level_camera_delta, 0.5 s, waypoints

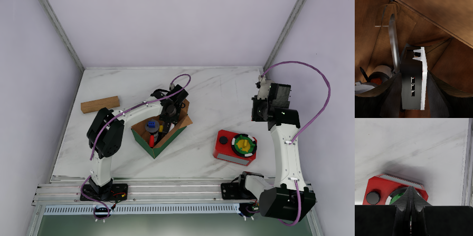R 324 727 458, -1 72 69, 100 0 2, 0. L -32 869 508, 7 90 42, 97 4 -25, 36. Camera 960, 0 86 51, 100 0 0

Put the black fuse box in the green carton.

R500500500 L500500500500500500514
